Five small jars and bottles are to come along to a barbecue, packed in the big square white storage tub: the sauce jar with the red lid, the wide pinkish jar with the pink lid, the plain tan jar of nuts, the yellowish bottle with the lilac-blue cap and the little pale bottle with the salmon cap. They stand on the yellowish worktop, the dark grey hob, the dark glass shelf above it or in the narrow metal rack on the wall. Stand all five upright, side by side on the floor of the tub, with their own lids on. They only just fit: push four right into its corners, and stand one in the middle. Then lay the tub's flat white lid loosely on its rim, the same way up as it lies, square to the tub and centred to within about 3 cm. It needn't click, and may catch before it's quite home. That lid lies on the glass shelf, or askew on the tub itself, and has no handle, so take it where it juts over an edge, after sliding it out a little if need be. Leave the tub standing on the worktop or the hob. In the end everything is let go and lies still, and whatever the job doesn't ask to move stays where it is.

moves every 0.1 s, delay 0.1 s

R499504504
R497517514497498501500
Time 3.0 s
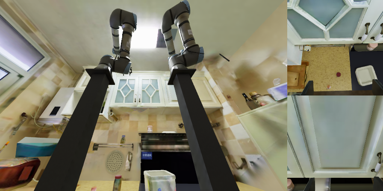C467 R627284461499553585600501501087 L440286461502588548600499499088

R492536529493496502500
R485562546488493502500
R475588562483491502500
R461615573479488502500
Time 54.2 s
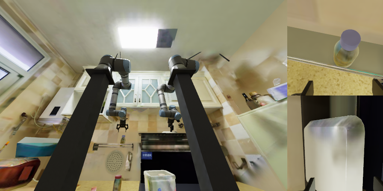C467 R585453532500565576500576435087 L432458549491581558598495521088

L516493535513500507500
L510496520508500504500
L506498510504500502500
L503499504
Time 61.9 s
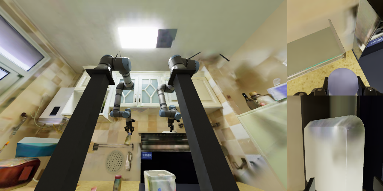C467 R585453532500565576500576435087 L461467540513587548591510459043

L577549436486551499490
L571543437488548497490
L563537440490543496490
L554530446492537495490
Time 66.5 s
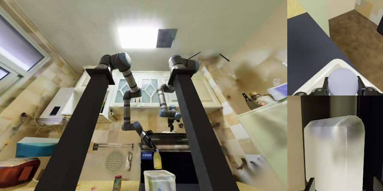C467 R585453532500565576500576435087 L534509484559570461445500416043

L508520495
L509521495
L509522495
L509522495
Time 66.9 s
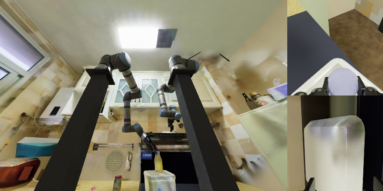C467 R585453532500565576500576435087 L535514483559570461445500416043

L509522495
L509522495
L509522495
L509522495
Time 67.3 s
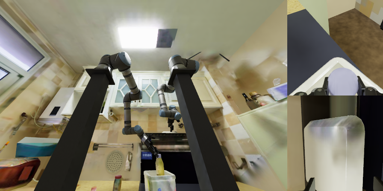C467 R585453532500565576500576435087 L538519481559570461445500416043

L509522495
L509522495
L509522495
L508522495
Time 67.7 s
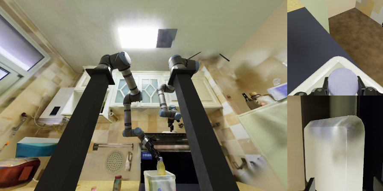C467 R585453532500565576500576435087 L540525480559571461445500416043

L508522495
L508522494
L508520495
L508520495
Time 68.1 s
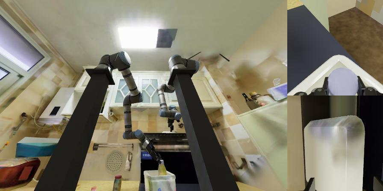C467 R585453532500565576500576435087 L542530479559571461445500416043

L508521495
L507519495
L507520494
L507520494
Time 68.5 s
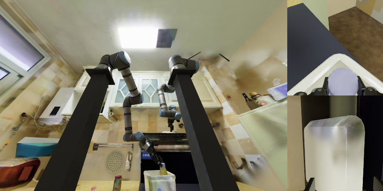C467 R585453532500565576500576435087 L544535478559571461445500416043

L507519495
L507520495
L508521495
L507520495
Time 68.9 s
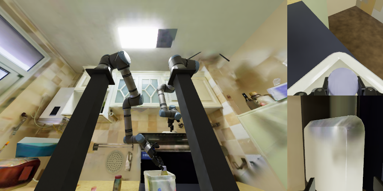C467 R585453532500565576500576435087 L545539477559571461445500416043

L508520494
L508520494
L507519494
L506517495
